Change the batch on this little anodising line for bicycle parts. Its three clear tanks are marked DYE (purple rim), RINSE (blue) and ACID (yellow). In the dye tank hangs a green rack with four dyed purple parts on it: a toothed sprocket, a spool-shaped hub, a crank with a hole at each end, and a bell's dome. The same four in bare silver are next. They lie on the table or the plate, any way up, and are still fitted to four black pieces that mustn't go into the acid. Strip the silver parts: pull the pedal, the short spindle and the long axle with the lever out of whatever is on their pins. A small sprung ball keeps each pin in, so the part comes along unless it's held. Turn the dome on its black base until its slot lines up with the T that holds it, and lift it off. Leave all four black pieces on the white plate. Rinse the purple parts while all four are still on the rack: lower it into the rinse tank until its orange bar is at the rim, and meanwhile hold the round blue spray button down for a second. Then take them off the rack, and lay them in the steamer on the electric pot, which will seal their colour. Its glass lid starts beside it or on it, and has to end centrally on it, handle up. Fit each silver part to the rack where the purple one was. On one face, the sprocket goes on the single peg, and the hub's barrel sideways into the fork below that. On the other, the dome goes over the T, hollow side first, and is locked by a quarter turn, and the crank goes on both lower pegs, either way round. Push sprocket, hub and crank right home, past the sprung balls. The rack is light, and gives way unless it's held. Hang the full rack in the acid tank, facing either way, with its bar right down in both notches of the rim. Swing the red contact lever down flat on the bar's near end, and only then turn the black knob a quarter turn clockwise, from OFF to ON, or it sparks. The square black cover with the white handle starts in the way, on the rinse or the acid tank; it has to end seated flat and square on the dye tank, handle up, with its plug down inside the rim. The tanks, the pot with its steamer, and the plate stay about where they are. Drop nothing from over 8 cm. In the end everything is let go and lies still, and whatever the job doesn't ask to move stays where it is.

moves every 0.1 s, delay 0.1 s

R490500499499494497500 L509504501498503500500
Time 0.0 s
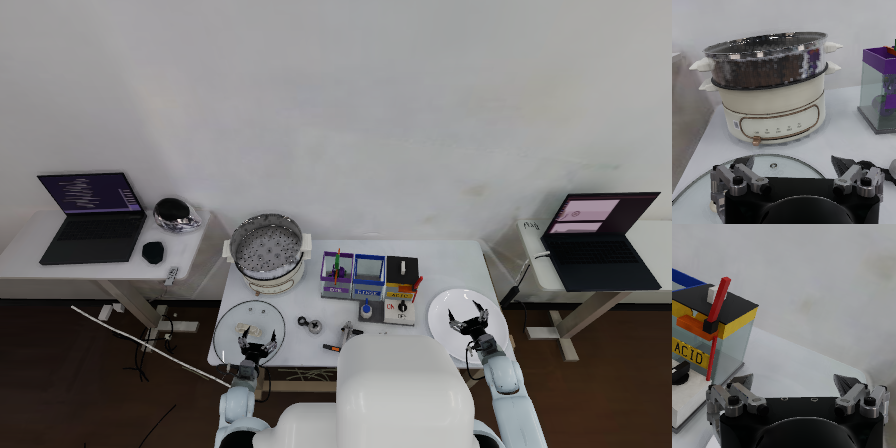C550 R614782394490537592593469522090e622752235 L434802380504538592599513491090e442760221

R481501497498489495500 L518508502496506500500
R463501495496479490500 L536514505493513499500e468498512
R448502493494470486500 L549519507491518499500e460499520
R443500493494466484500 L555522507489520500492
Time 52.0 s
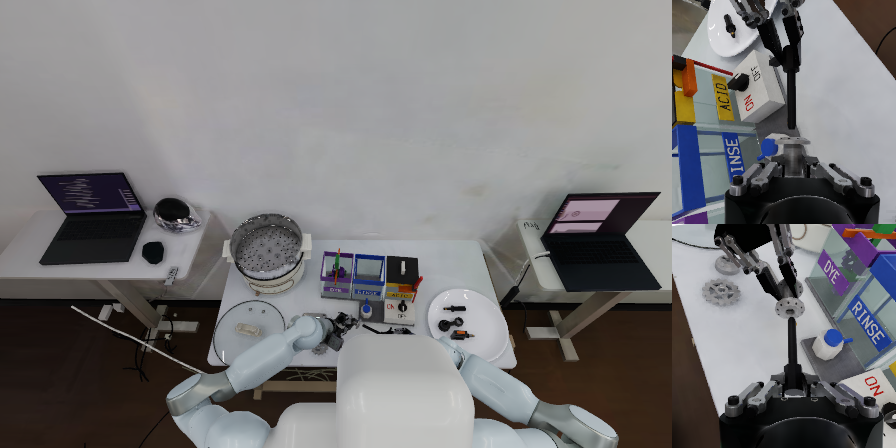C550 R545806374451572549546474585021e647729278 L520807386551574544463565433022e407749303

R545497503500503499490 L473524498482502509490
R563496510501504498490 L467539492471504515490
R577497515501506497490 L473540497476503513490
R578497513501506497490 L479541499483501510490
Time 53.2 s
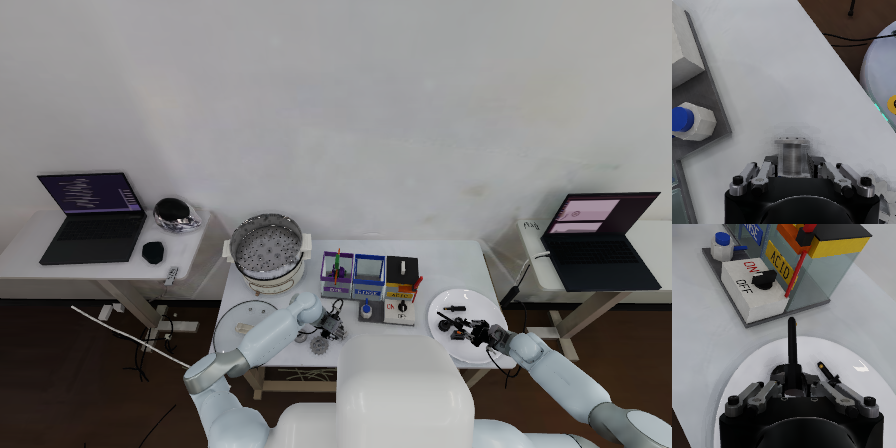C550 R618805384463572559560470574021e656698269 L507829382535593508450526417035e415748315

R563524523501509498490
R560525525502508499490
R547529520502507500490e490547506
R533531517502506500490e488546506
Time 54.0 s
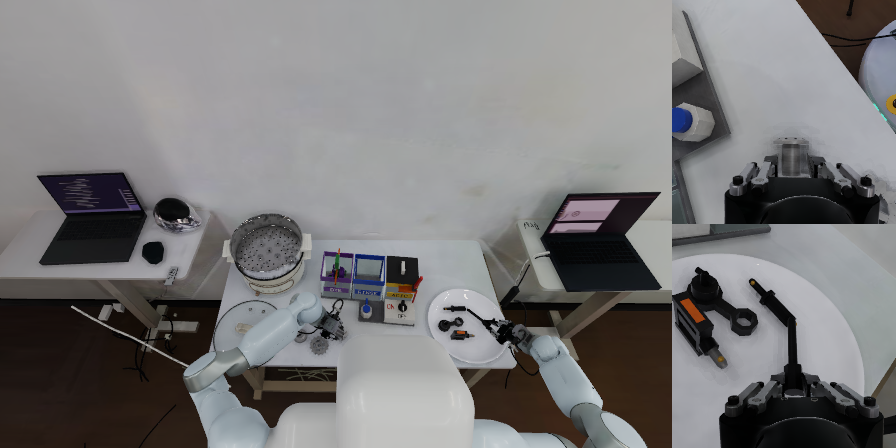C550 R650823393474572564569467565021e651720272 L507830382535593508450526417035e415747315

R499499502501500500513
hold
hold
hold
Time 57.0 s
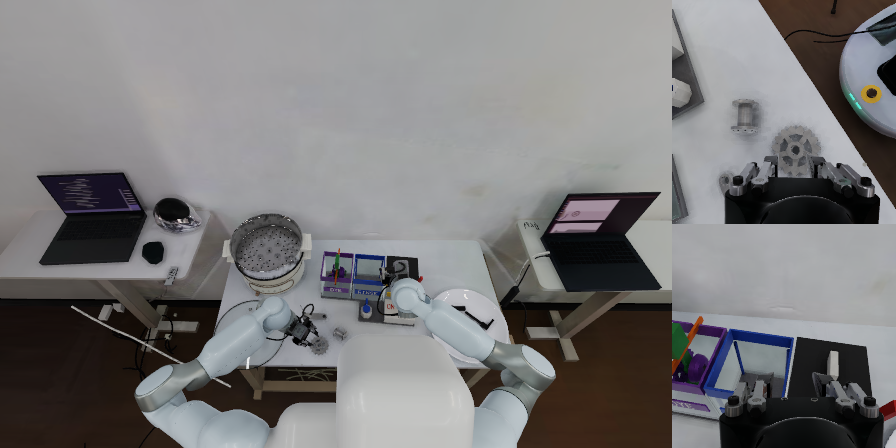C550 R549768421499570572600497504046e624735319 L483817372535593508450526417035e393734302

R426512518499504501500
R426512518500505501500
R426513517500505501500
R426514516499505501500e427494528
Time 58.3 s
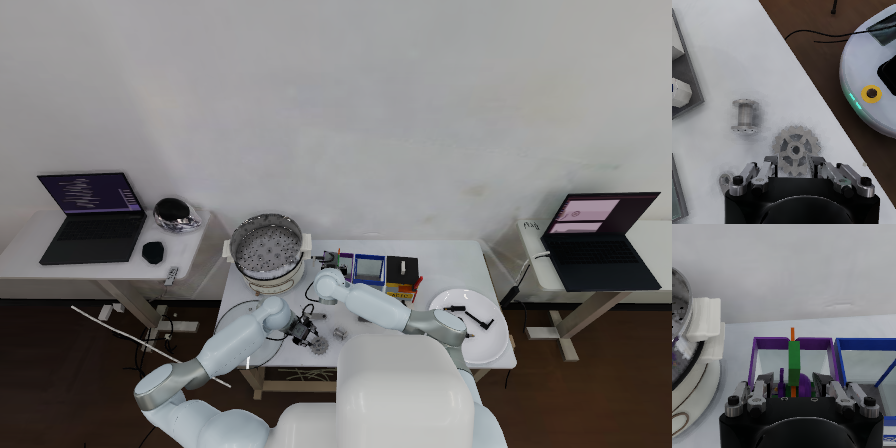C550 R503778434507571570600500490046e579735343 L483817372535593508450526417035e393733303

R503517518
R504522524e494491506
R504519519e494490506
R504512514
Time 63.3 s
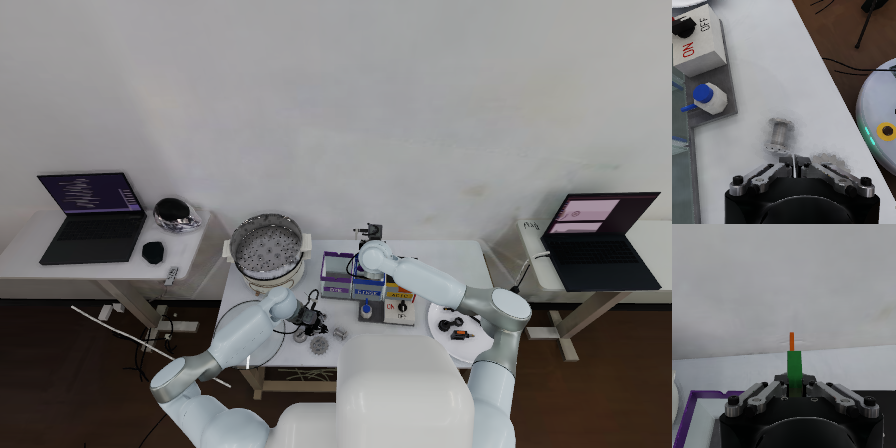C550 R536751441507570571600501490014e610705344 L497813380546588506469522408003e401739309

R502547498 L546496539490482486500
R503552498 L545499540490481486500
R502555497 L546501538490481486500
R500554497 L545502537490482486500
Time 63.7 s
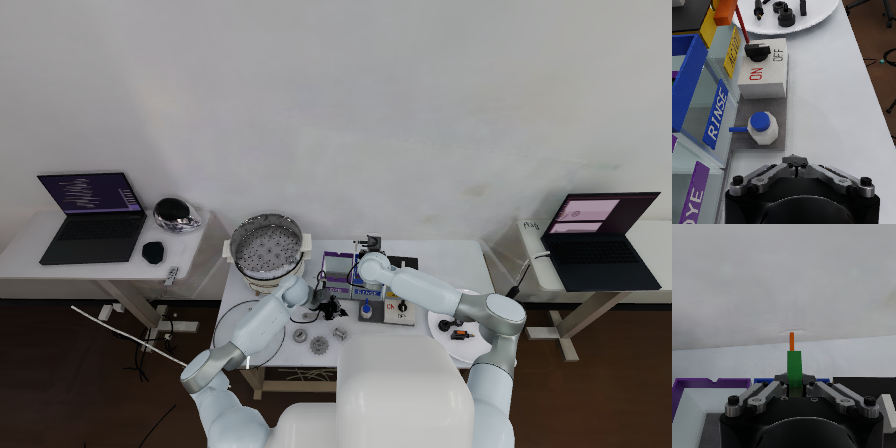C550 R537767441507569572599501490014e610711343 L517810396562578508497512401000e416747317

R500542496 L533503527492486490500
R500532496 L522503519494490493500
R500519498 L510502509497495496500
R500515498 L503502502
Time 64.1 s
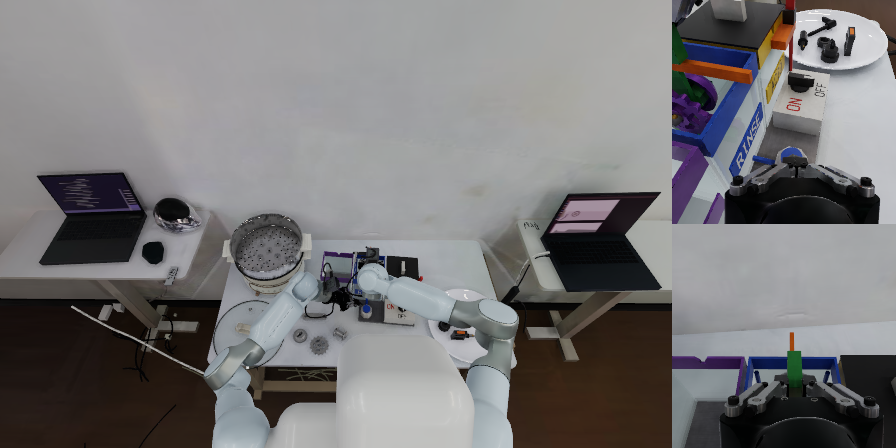C550 R537781441507570571599500490014e608717342 L529810405570571512515501401000e428752320

R500508498
R500505498
R500503499
R500503499
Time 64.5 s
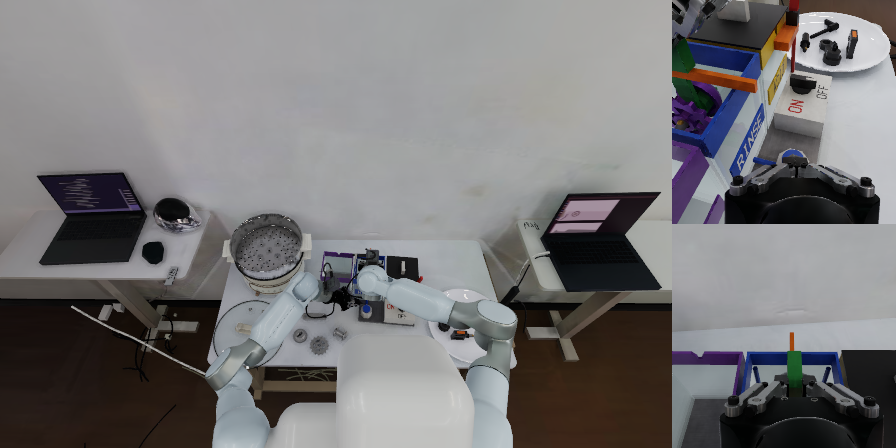C550 R537783441507570571599500490014e608718342 L530811406570570512516500401000e429753320

R500503498
R500503498
R500503499
R500502499
R500502499
R500502499
R500502499
R500502499
R500502499
R500502499
R500502499
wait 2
L503503500
L506507501
L509514501
L509520500
L505522499
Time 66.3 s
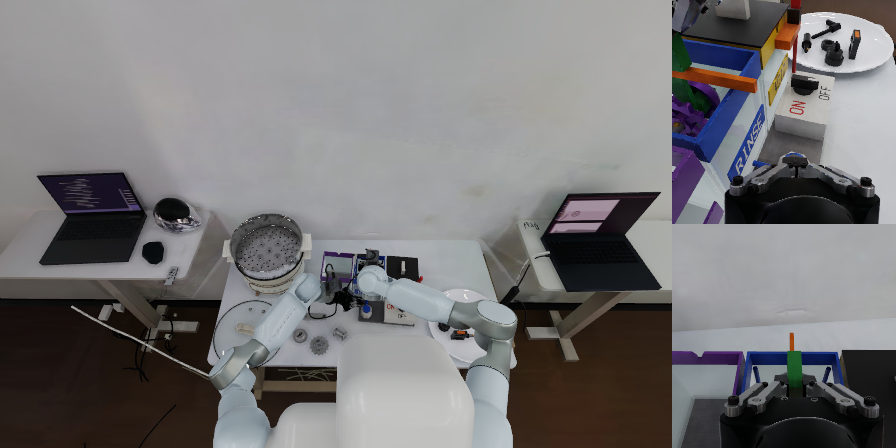C550 R537783441507570571599500490014e608718342 L533814406571570512516501401000e431754320

L501521499
L498515499
L499511498
L499508498
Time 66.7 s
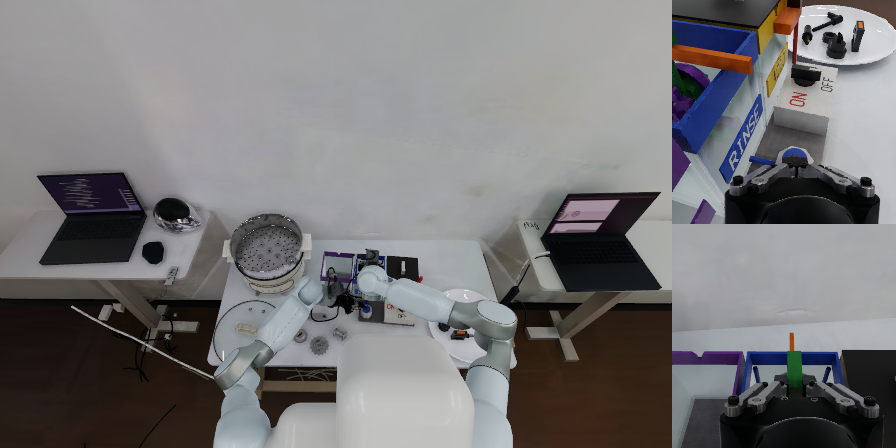C550 R537783441507570571599500490014e608718342 L534819407571570512516501401000e434755320

L498506498
L498505498
L498504498
L498504498
L498504498
L499504498
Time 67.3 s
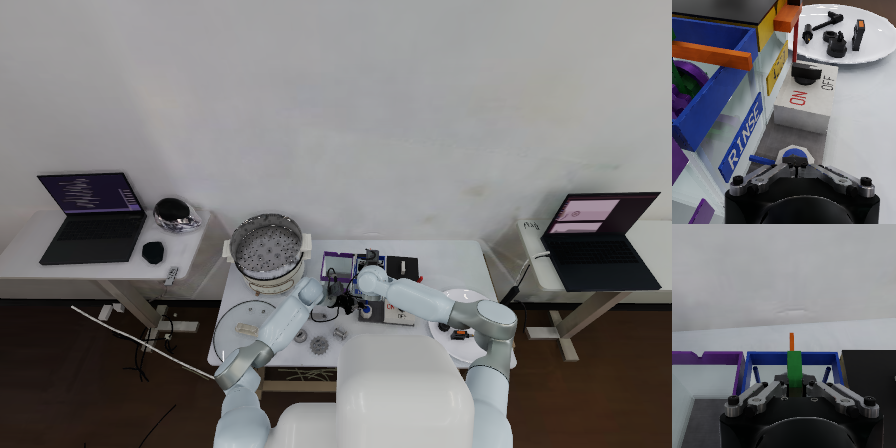C550 R537783441507570571599500490014e608718342 L534820407571570512516501401000e434755320

L499503499
L499502499
L499502499
L499502499
L499502499
L499502499
L499502499
L499502499
L499502499
L499502499
L499502499
R500501499500500499529 L499496499
R500501499500500499529 L499491499
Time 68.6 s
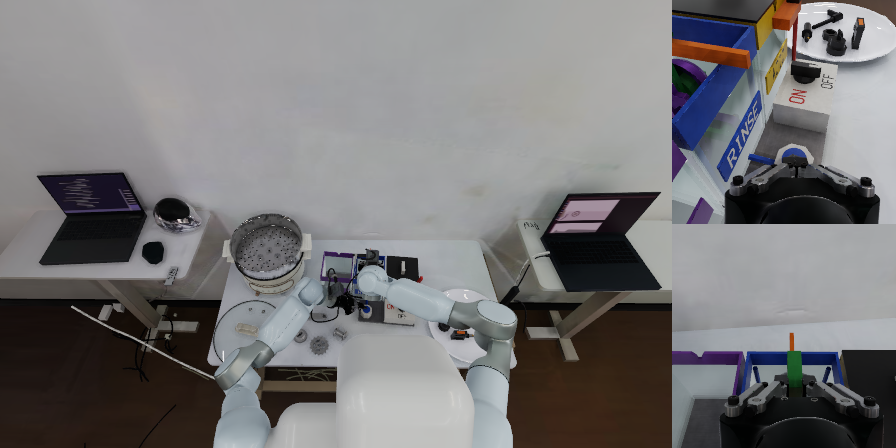C550 R537783440507570571599500490015e608718341 L534820406570570512516500401000e433755320

R499493493500500500525 L494475499
R499482489501500500508 L489462499
R499467485500495500500 L477449502502499496500
R500457483500490500500 L470441503503498493500
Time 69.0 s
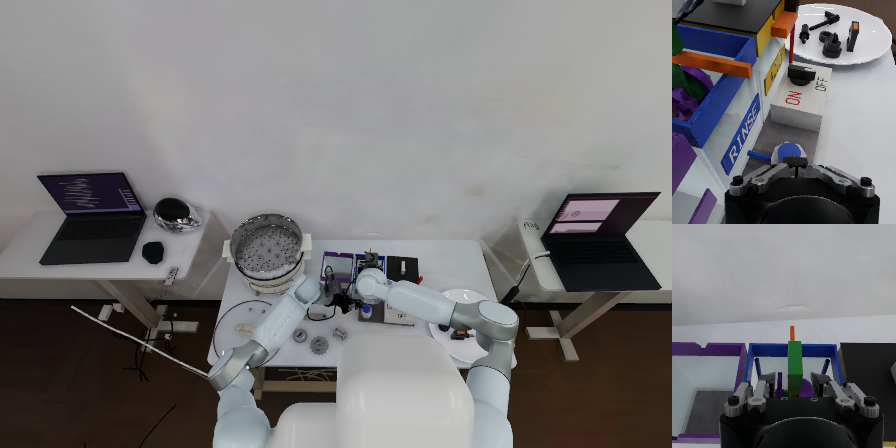C550 R535782436506571570600499492042e610716341 L529812404570571511517499401000e428753319

R504452496500478499513 L461443504504496490500
R505455507499468498513 L462444502505496488500
R520459516499466497520 L460446501505495488500
R525464517499465496513 L461445501505495488500
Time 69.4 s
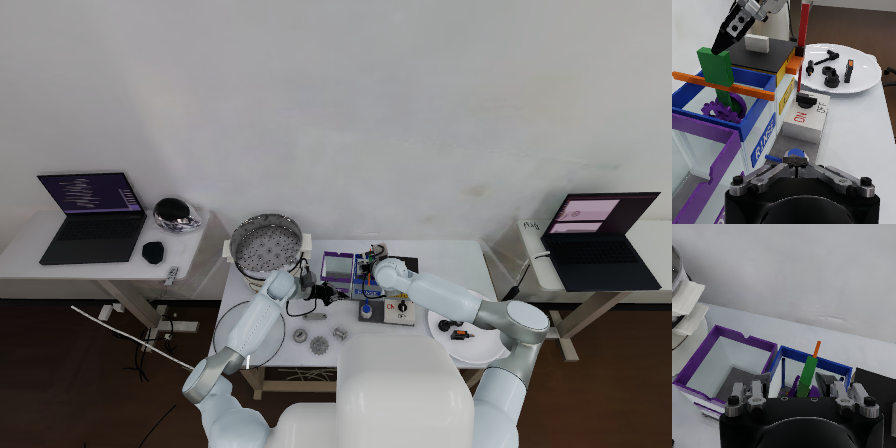C550 R532767432480574565595498531055e622705336 L514792405578561517522500402000e415750311

R531478515499474496511 L469455501504497490500
R531487511499479496505e511453492 L476465502504498492500
R532493510500483496505 L481469501503498493500
R527495509500483497500 L479470501503498494500
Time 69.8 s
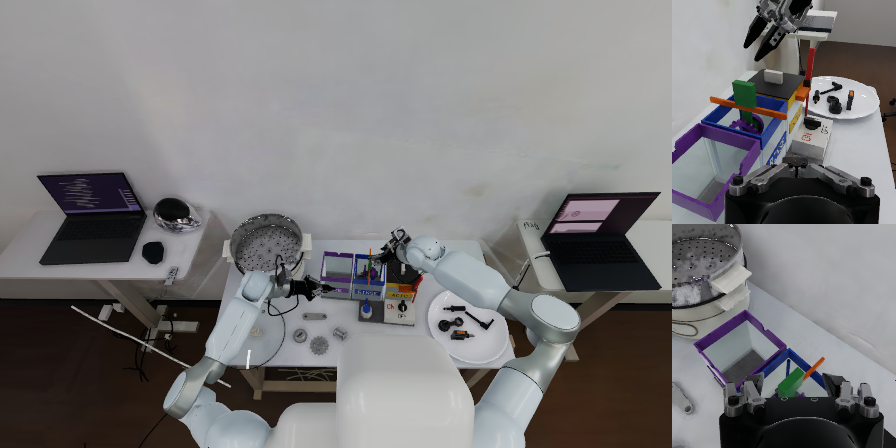C550 R538762434461576551578498563067e629691331 L503778406583551523526500404000e407749304

R540506506499475497500 L472459501504497491500
R555517504498468497500e491482506 L464450501504496489500
R570529502497465495500e482494515 L468459502504496492500
R577535501497463493500 L478470502504497494500
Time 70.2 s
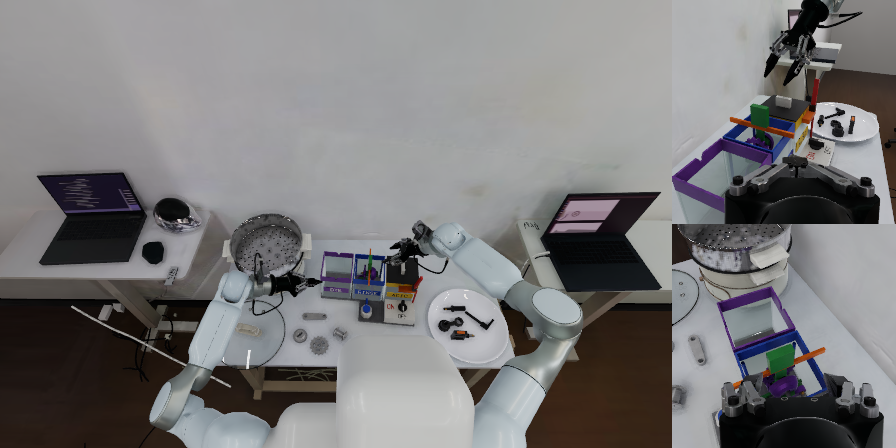C550 R552765434444578529544498590070e627685332 L489763406588539528531499405000e401746298

R561530502498473494500 L492483500503499496500
R540524504499485495500 L497490500
R513510503500492498500 L501493500
R504503504 L501493500
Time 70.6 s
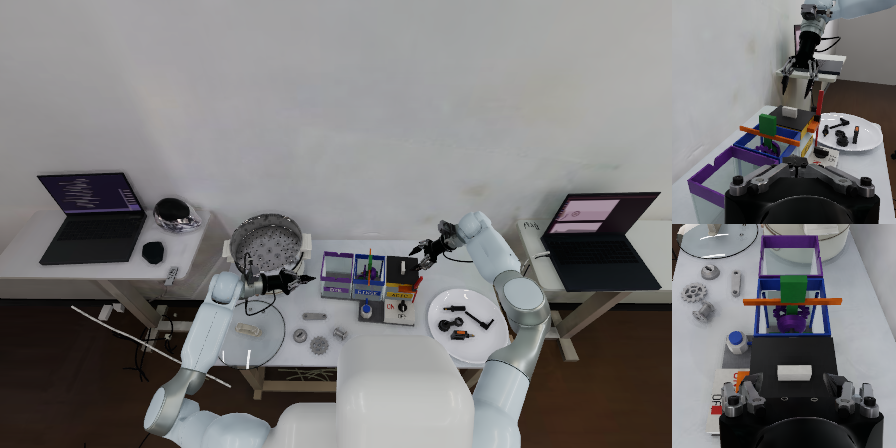C550 R571774432442581507511499599070e618689340 L485759406588535531533499406000e399746295

R499499502 L501493501
R500498502 L501493501
R501498502 L501494500
R500498502 L501496500
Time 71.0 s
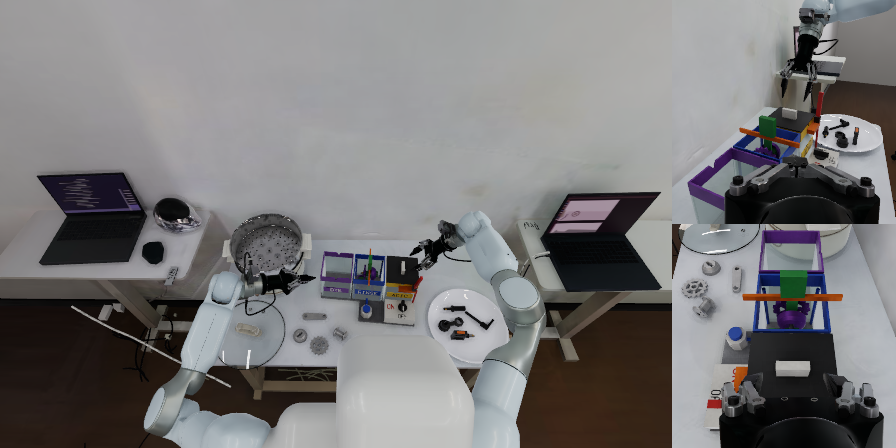C550 R572776432443582506510500600070e616691342 L486758406589535531533500406000e399746295

L500498501
hold
hold
hold
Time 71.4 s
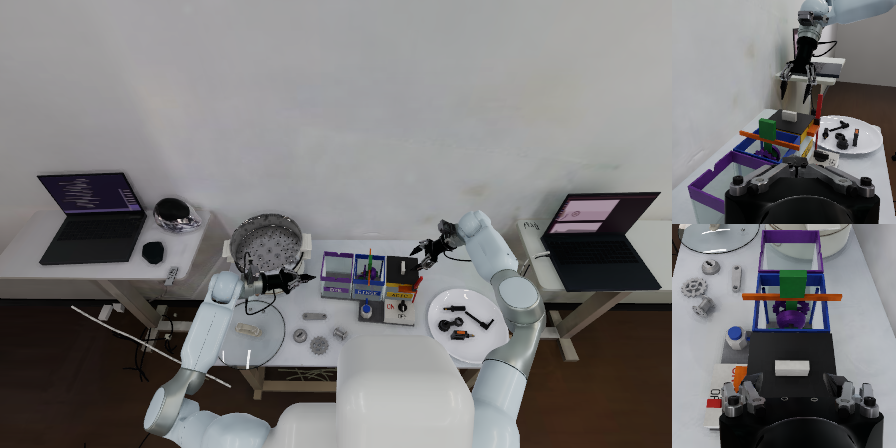C550 R573775433443582506510499600070e616691342 L486757406589534531533500406000e399746295

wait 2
R497505500
R494510500
R487519499499500500500
R482526499
R484522499
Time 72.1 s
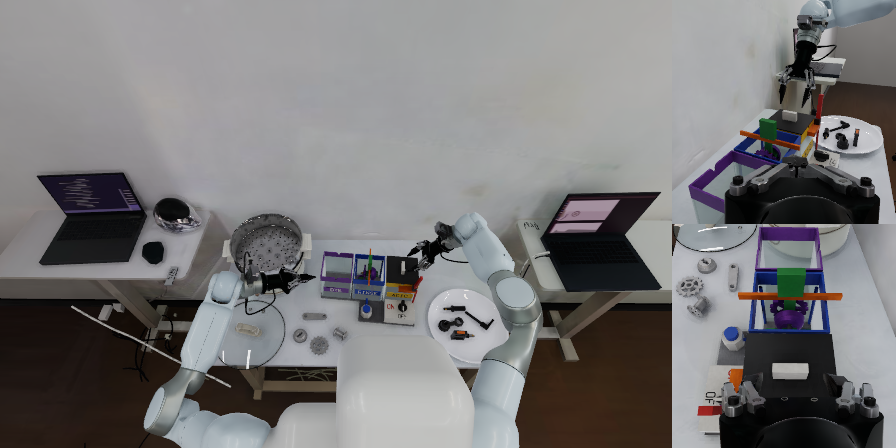C550 R571778433443582507510499599070e615692342 L486757406589534531533500406000e399746295

R489516499
R496507500499500501460
R498503499499500501460
R500501500500500500460
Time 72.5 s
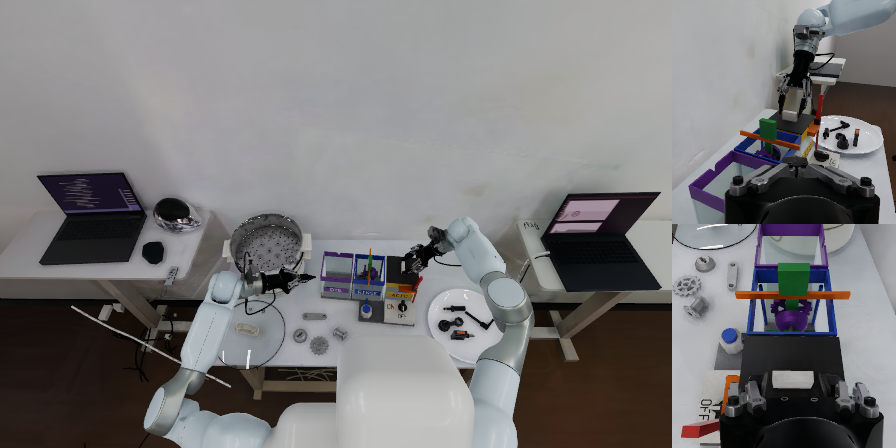C550 R566785433443582506510500600060e612695344 L486757406589534531533500406000e399746295

R500501500500500500460
R500501499500500500460
R500501499500500500460
R500495499
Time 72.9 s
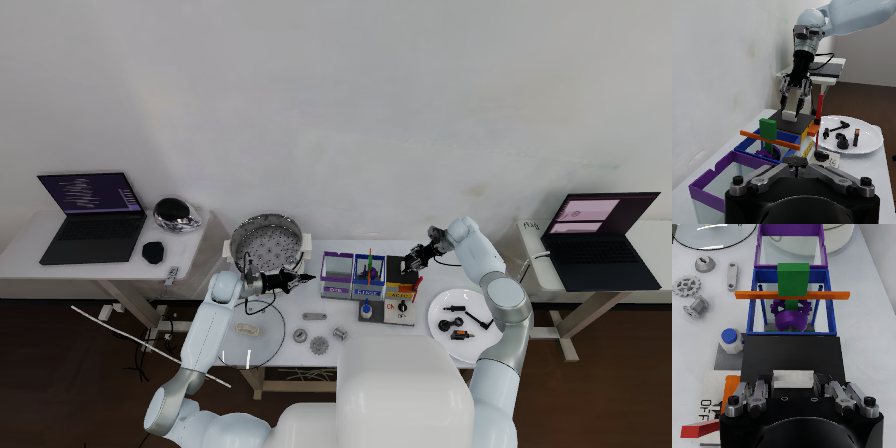C550 R566785434443582506510500600044e612695344 L486757406589534531533500406000e399746295

R500489499
R491472501
R481458503
R465447504
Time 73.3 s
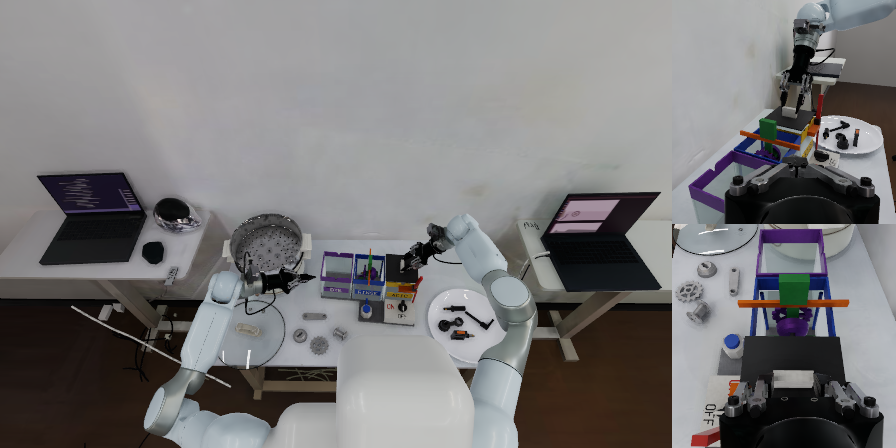C550 R564779433443582505510501599044e612692344 L486757406589534531533500406000e399746295

R455444505
R443451506
R438460506
R432480504
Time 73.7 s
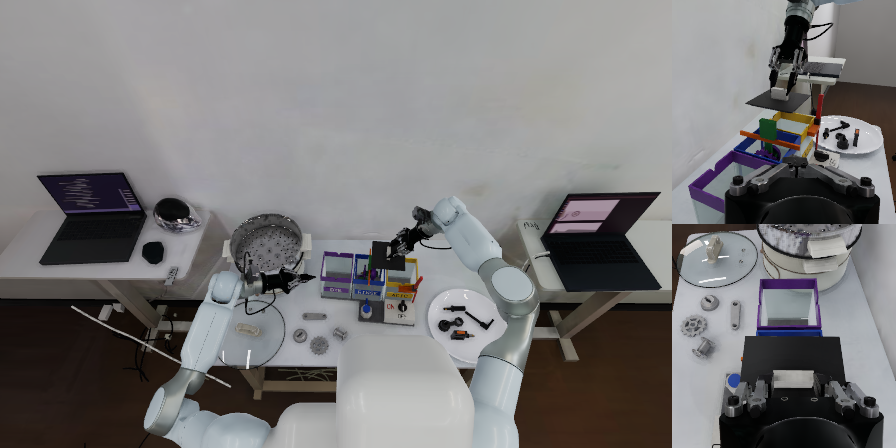C550 R547761436443582506511500599044e608683345 L486757406589534531533500406000e399746295

R428493504e467507514
R431514503e465519515
R434527503
R442542501
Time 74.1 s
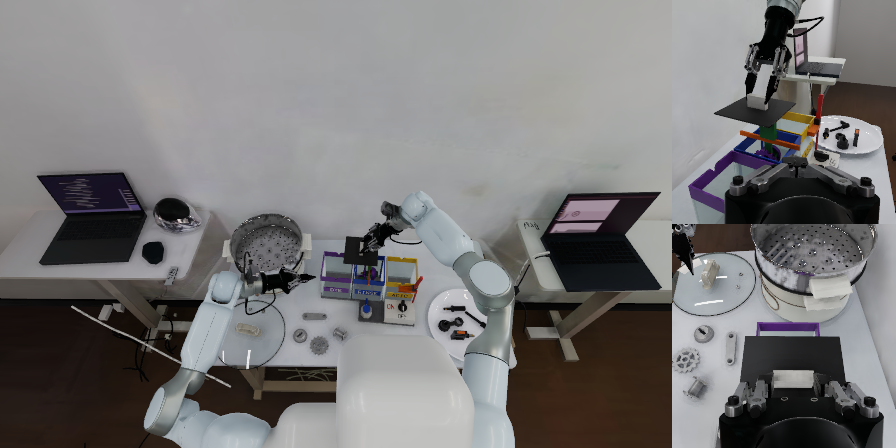C550 R521761438443582507510499599044e596685351 L486757406589534531533500406000e399746295

R446547501
R458540500
R469529499
R485513500e488514501
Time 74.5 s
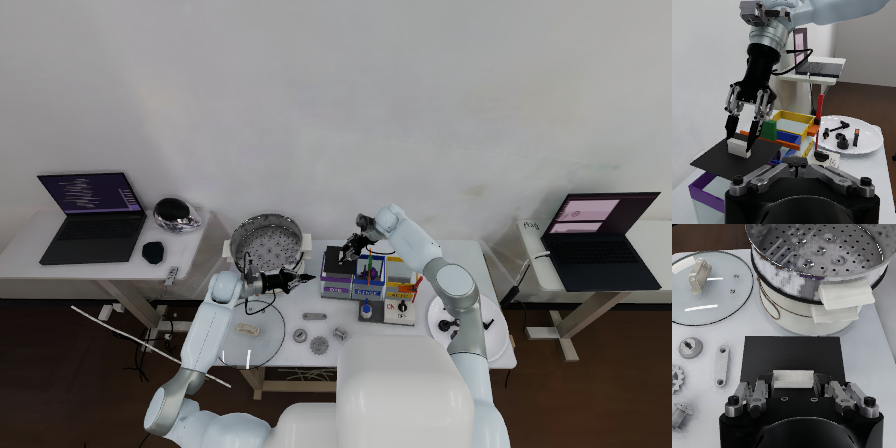C550 R505775439443582506510500600044e582694354 L486757406589534531533500406000e399746295

R494504500e498508500
R498498501
R501498501
hold
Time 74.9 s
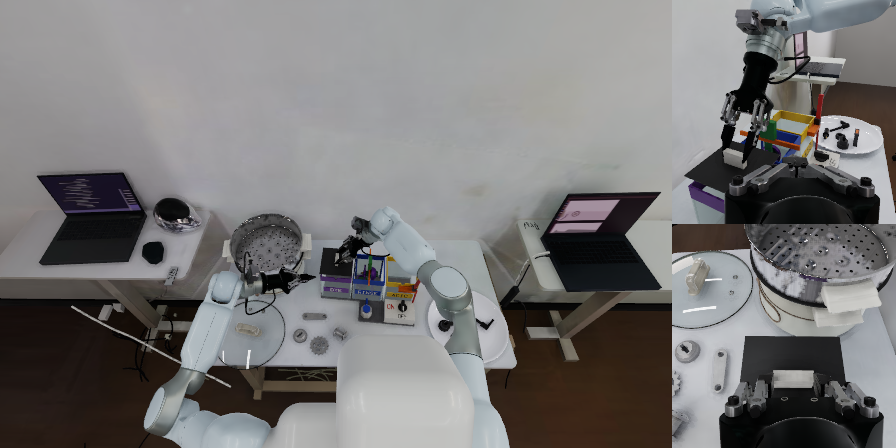C550 R501779439443582506510500600044e579698355 L486757406589534531533500406000e399746295

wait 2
R500503501
R500506501
R500513500
R500517499501501500490
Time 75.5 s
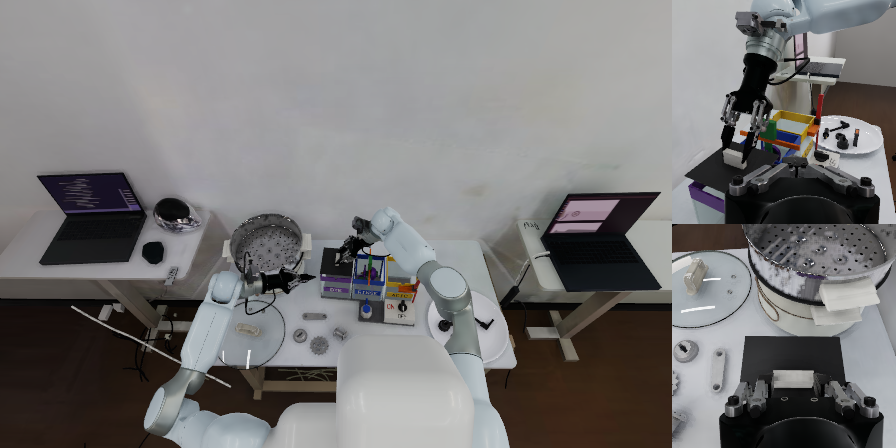C550 R502780440443582506510500600044e578699355 L486757406589534531533500406000e399746295

R500516500
R500511498
R500505500500500500524
R500502500500499500524
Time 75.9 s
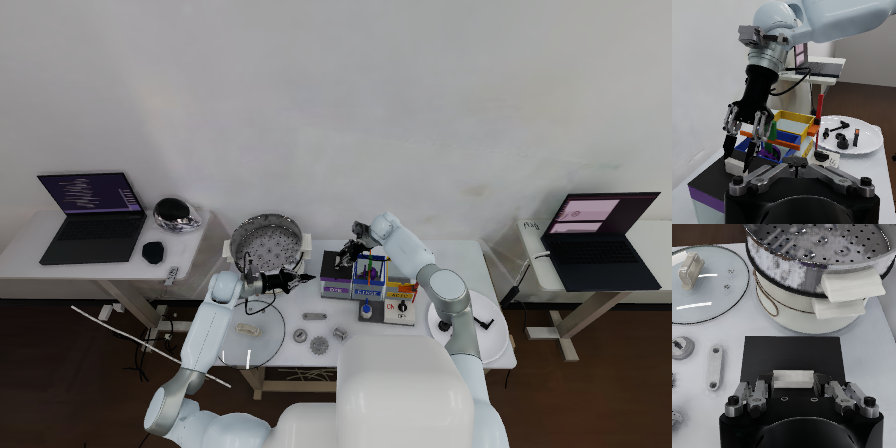C550 R502785440443582507511499599044e578701354 L486757406589534531533500406000e399746295

R500502500500499500522
R500502500500500500507
R500502499
R500502499
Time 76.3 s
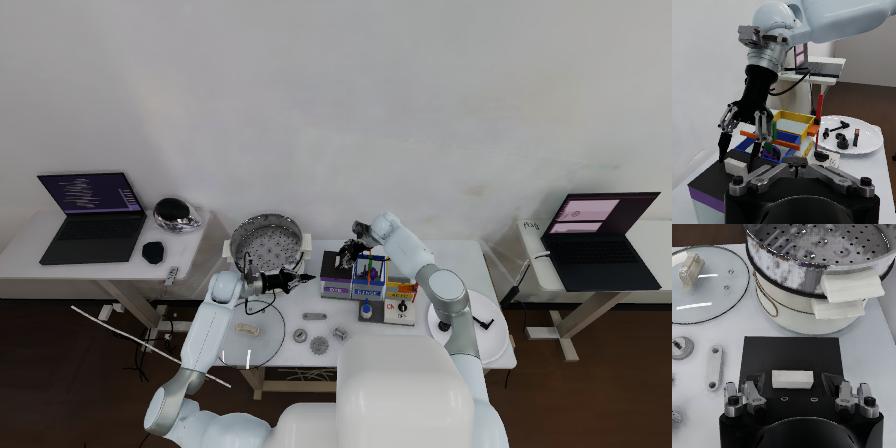C550 R501785440442582507510499599067e578702354 L486757406589534531533500406000e399746295

R501502500
hold
hold
hold
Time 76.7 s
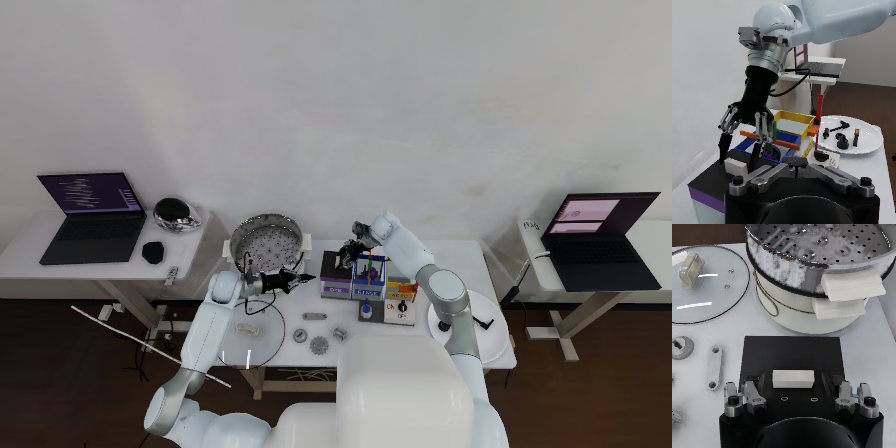C550 R502785440443582507511499599067e579701354 L486757406589534531533500406000e399746295

hold
R504492499
R509484499
R518467500500505500500
R524456499501509501500
R526452498503520502492
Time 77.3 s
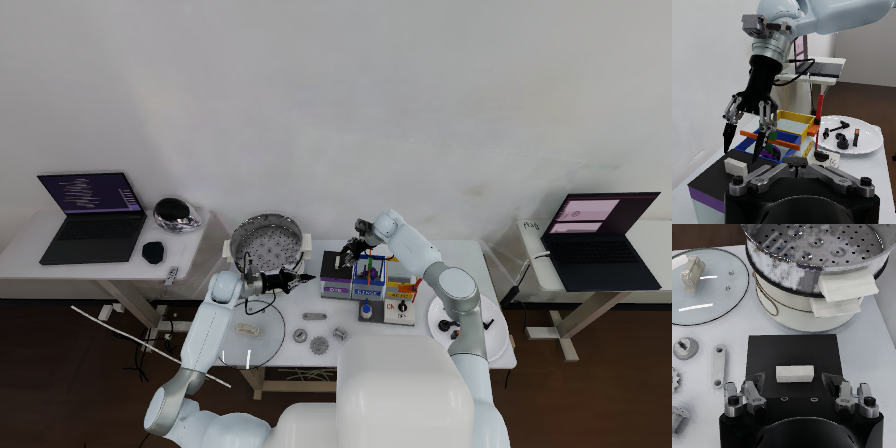C550 R505778439443582509515500599067e587697353 L486757406589534531533500406000e399746295

R528456496504531503492
R526463488504535504486e568487471
R525468487504536505490
R527484486503538503489
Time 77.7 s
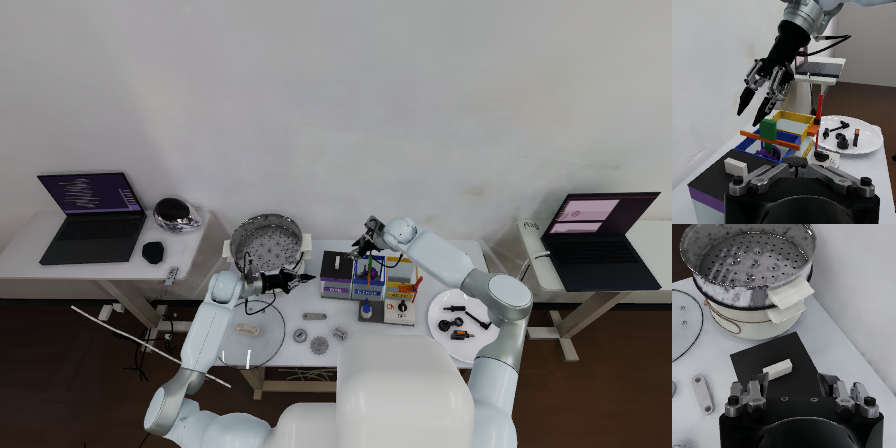C550 R514763439450578537555496583055e610691345 L486757406589534531533500406000e399746295

R530496485503541503494e527502483
R530510482502544504500e516515490
R531521480502547504500e505523497
R531533478501547503500
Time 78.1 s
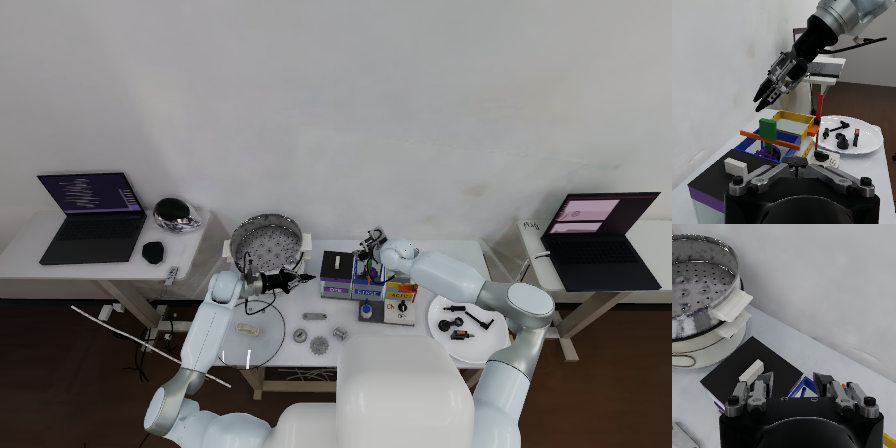C550 R523760438467574559584496553047e618690340 L486757406589534531533500406000e399746295

R527541476500545504500e481541509
R511536478499530503500e479535509
R500525485499517502500
R498509495500508501500
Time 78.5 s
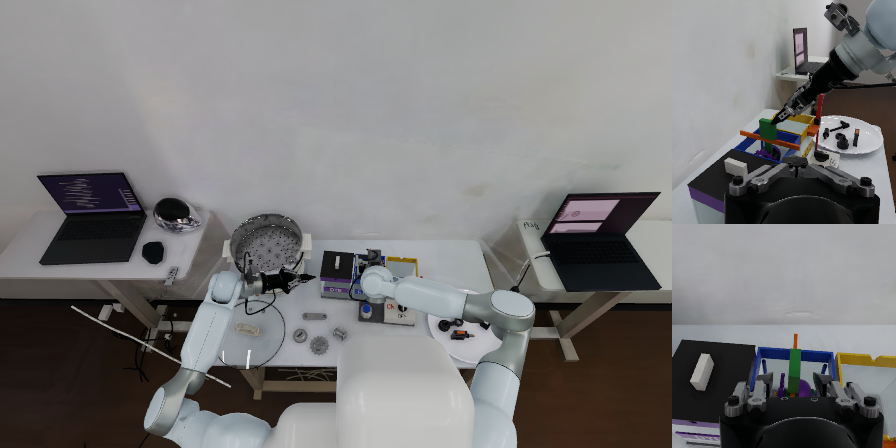C550 R535773432505571570600499494047e613703342 L486757406589534531533500406000e399746295

R497503499
R498499501
hold
hold
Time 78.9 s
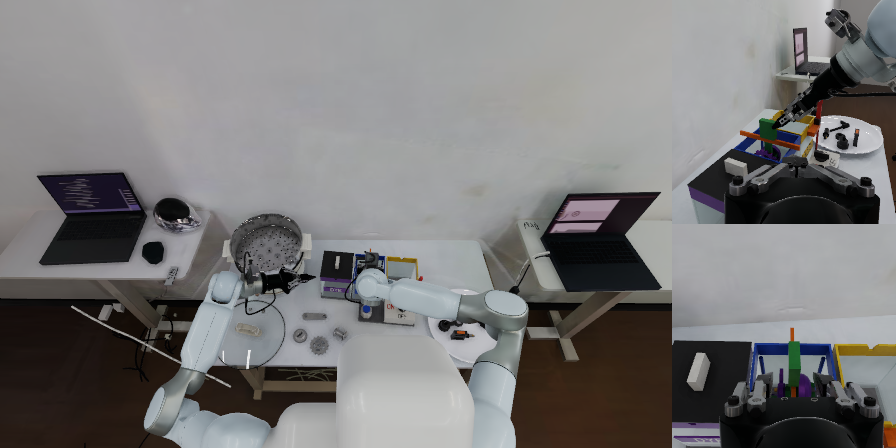C550 R535774431507571570600500490047e611705343 L486757406589534531533500406000e399746295

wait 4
R501505505
R503509510
R504517517
R504524522
R503522518
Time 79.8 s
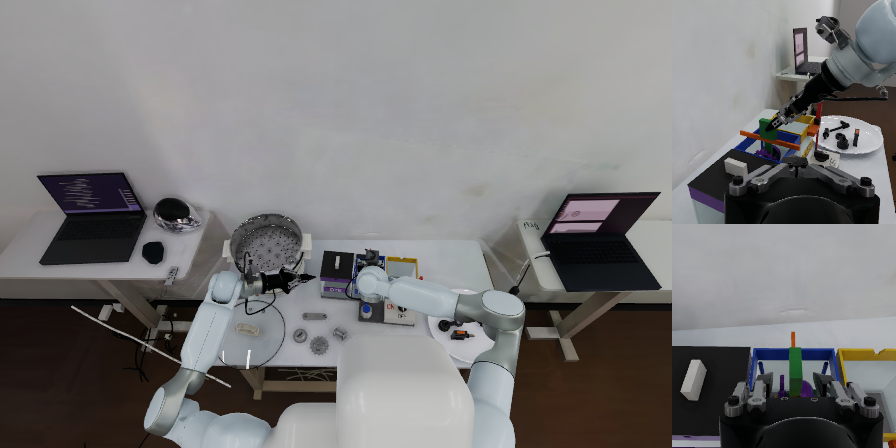C550 R536778436507571570599500490047e610706344 L486757406589534531533500406000e399746295

R502516512
R500507506500499499460
R500503501500499499460
R500501500501500499465
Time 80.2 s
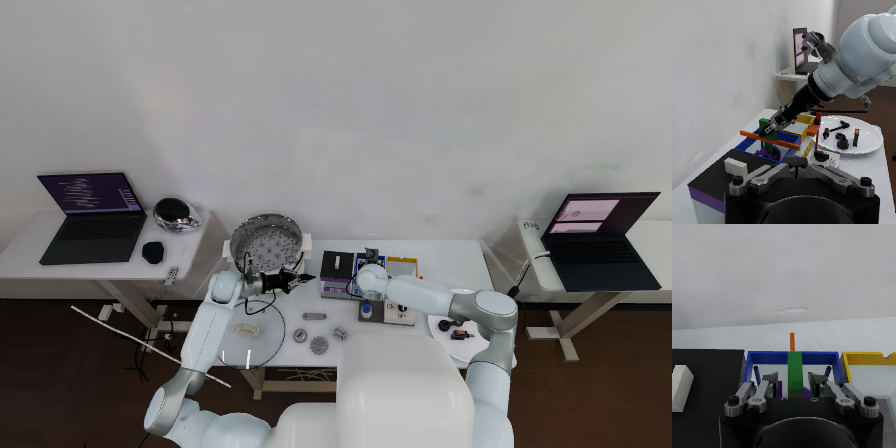C550 R536783441507571570599500490026e607708345 L486757406589534531533500406000e399746295

R500501500501500500485
R499501499500499500487
R499501499500499500487
R500501499500500500487
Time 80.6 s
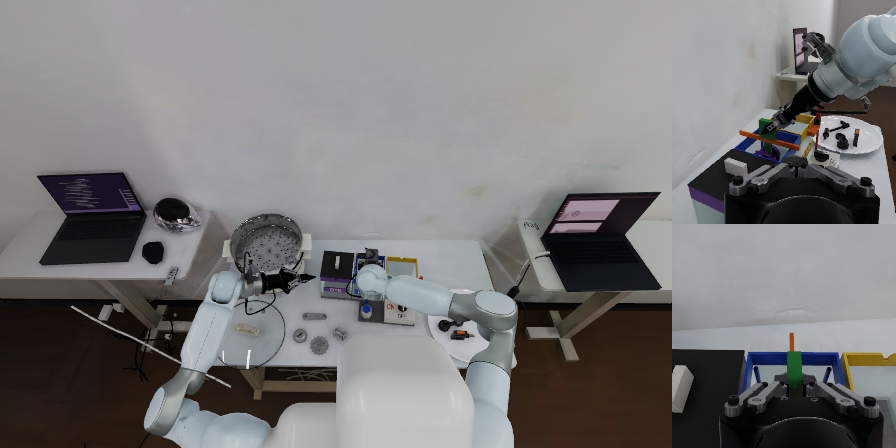C550 R536783441507571570599500490014e607708345 L486757406589534531533500406000e399746295

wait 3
R500493499 L503508495498498501514
R500484499 L505516491496495501510
R500464502 L510531479492491502532
R500446506 L513541473489487502525
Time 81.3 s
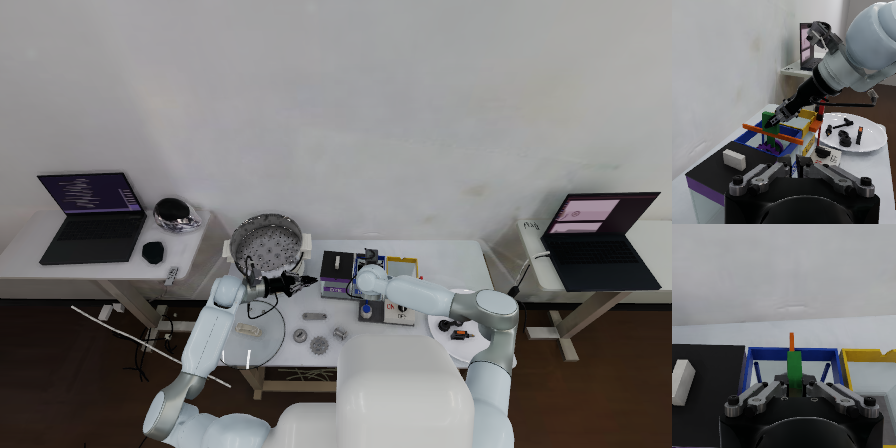C550 R536783439507572569600499490014e607708345 L487760405587536533536498407010e399747293

R499436507 L514535473491490502527
R500435506e506482499 L512524479494493501514
R500435506e505482499 L505509490498497500508
R499436506 L503502495e492493497
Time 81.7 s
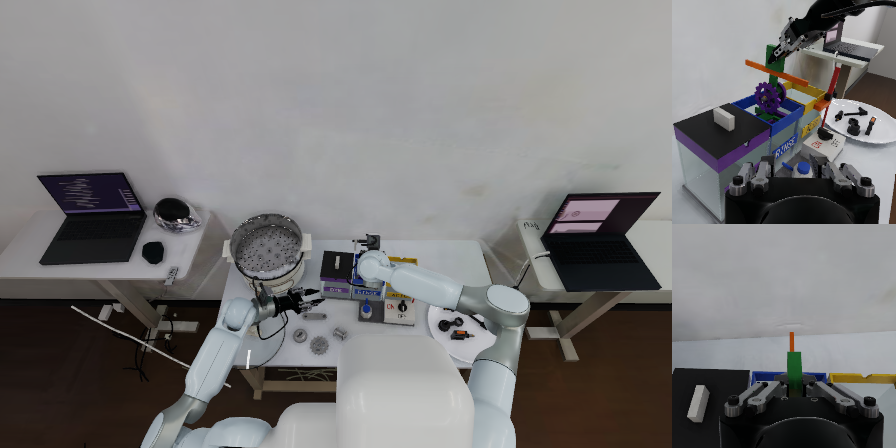C550 R537762439508572569600498490014e610700344 L490775397580543542551489415043e399751280

R495449491508489493490 L500498500e490489502
R491460476514478485490
R489477458517470479490
R490481453519468477490
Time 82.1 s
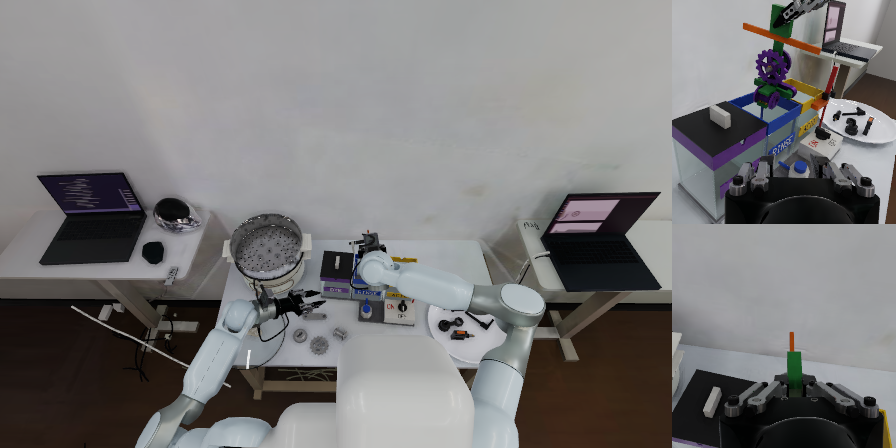C550 R533745432502562578598484511014e616693341 L491775396580543542551488415043e397749280

R491483451519467477490 Le493492501
R490483451519467477490 Le491490502
R493486453519468476490
R493489455519468476490e528468469
